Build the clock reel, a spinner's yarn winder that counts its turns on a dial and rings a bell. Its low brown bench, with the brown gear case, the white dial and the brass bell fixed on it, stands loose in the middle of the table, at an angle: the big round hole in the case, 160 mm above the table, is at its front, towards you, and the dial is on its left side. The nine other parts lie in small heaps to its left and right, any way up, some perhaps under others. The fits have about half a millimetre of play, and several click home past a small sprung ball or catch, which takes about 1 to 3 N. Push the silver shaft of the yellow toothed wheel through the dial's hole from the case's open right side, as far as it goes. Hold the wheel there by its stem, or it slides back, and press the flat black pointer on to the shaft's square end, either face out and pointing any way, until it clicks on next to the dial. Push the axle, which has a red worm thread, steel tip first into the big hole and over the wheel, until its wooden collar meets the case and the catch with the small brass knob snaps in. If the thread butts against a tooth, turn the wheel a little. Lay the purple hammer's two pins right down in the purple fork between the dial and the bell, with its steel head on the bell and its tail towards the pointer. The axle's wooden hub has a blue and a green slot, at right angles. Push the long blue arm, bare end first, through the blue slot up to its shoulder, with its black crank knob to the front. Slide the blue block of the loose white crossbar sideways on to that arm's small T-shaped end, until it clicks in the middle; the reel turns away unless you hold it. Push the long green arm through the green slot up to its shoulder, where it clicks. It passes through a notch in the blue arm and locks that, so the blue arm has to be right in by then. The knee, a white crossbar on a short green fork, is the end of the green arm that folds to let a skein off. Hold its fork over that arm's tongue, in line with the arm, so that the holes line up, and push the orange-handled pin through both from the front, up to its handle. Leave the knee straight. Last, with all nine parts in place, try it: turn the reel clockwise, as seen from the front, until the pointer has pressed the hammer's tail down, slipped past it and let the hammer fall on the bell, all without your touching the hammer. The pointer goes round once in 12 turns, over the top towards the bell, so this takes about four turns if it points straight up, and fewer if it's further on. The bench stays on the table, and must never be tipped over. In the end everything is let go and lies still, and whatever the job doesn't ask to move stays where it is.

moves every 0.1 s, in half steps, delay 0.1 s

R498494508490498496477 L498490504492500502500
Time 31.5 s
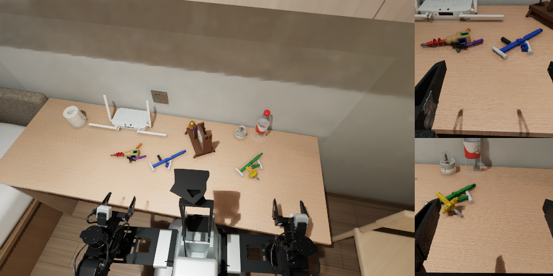C557 R576710309508504600600500492094 L416713316515510598599500485095

R497492516480496495476 L496480508484498507500
R490482543455488488487 L493460526462498512500
R485478565439480481500 L490448544447496516500
R472488597427474475500 L489448577431498521500
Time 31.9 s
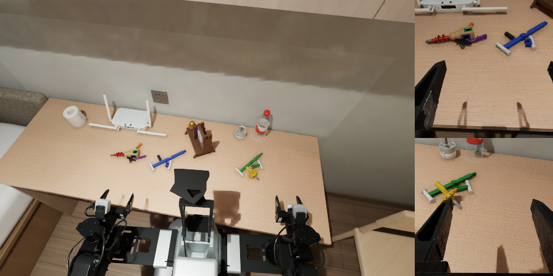C557 R575707314505523597600491497071 L415707318514524596599504485095

R461502614421468470500 L485462601421498524500
R447532621420462466500 L482486627415500524500
R442550625424462465500 L475500649409500524500
R431576613428462467500 L471532663403502524500
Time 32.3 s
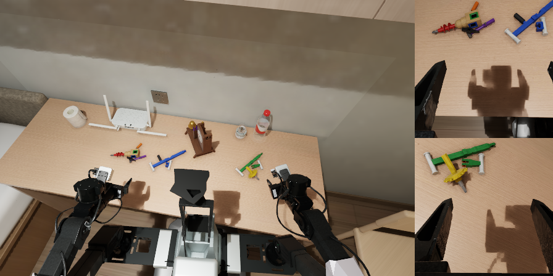C557 R566710336495571570591474532071 L413698333508561579598511481095

R427590601434462467500 L470560676399506525500
R429596577445464470500 L466596678397508523500
R437594559455468474500 L462624678395510523500
R456572534467478481500 L459658664393512521500
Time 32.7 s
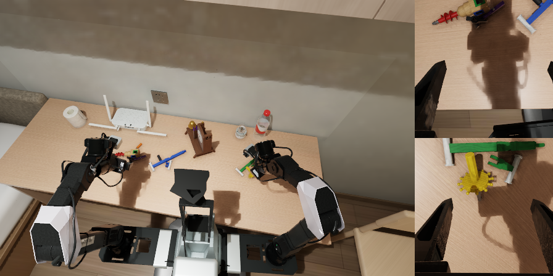C557 R553727352500593537573475563071 L411702352503586552596513473095

R469550521479486489500 L459684652393512519500
R486524509490494494500 L458702628397512515500
R496508504 L459714608400514513500
L463694578416510510500
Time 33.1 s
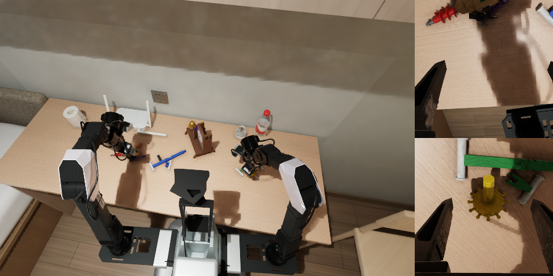C557 R549733355502596529568477570071 L407717368498598517593508464095

L470668553432508507500
L479624527452504504500
L486574509474500501500
L492528498490500500500
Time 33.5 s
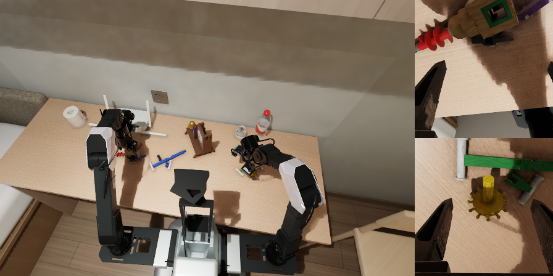C557 R549733355502596529568477570071 L404739375495599487591499459095

L492502500
L494498500
L494496500
L496496500
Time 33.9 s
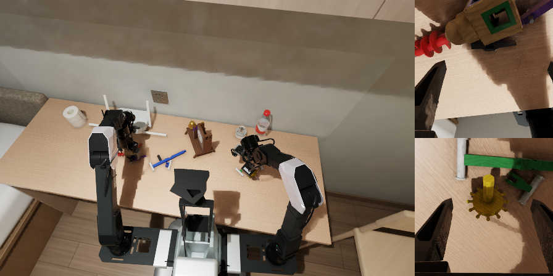C557 R549733355502596529568477570071 L404739375495599487591499459095

L496498500
hold
hold
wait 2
R506516502500500500465 L506520498498502510462
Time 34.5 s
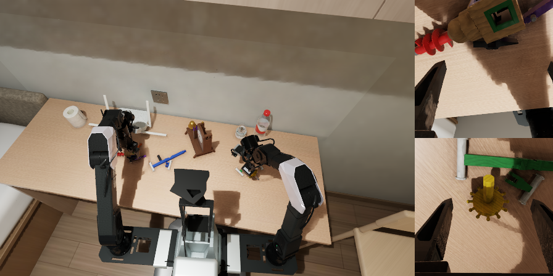C557 R549733355502596529568477570071 L403738375495599488591499459095

R510532506500500498465 L512540495497506518462
R510540504500500498478 L516546493495508516477
R508540502 L512542493495508514495
R504534502 L500534496496502508500
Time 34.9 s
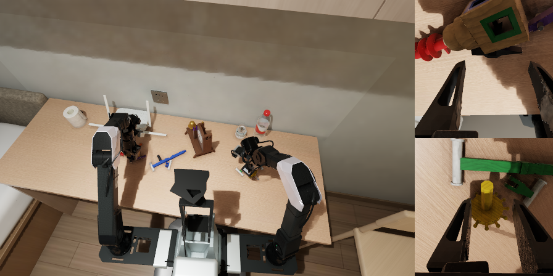C557 R550739357503595530567476570036 L403745374482597486589510456058

R500530504 L492526496
R500524502 L492518498
R502520502 L496514498
R500514500 L498508500
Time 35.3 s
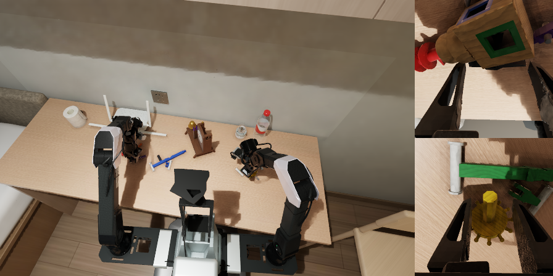C557 R550743357503595530567476570036 L403748373482597485589510456058

R498510500498498500500 L500504500
R498506500
hold
hold
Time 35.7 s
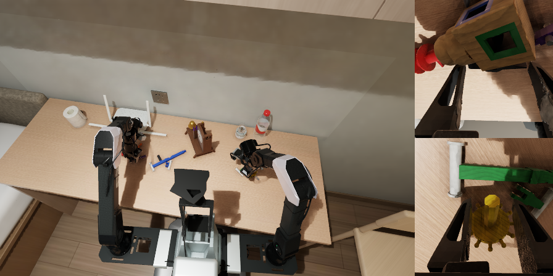C557 R550744357503596529567477571036 L403749373482597485589510456058

hold
hold
R498498500500498502464 L500502502500500500460
R496494500498498502464 L500502502500500500460
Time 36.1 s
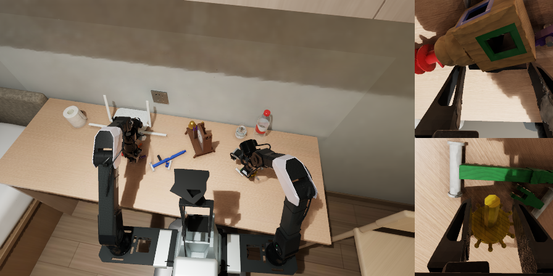C557 R550745357503596529566477571021 L403749373482597485589510456050

R498494500500500502479 L500500500500500500460
R498496502500500502490 L500502500500500500460
R500498502500500502490 L500500500500500500460
R500498502500500500490
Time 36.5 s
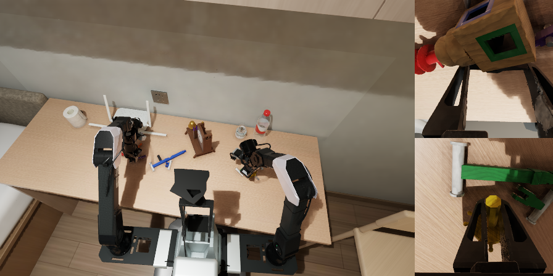C557 R550744357502596528566478572011 L403749373482597485589510456050

hold
hold
hold
hold
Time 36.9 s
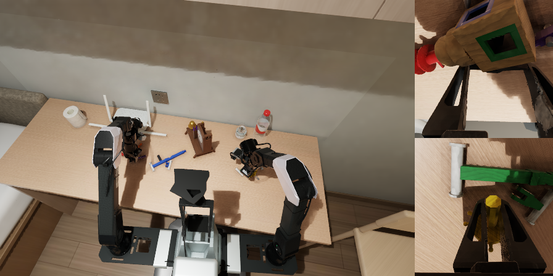C557 R550744358502596528566478572011 L403749373482597485589510456050

R500490500 L500490502
R500480500 L500480502
R498460502 L502460500
R498444502 L502446500
R498446504506502502490 L502450502
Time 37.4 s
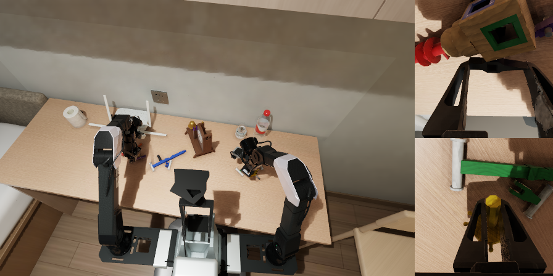C557 R550739357503597526566479572011 L402744373481597484589510456050

R498458504 L502460502
R498478500 L502476498
R498490502 L502488498
R500496500 L504494498
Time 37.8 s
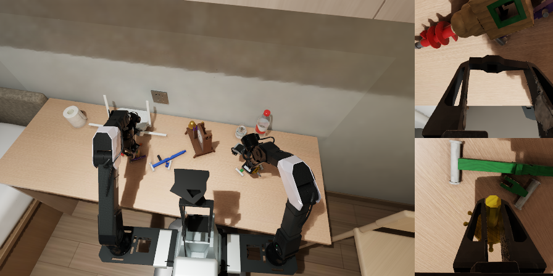C557 R550734358502596528567478571011 L402739374481597485589510456050

L504494498
L502494498
L502494498
L502494500
L502496500
hold
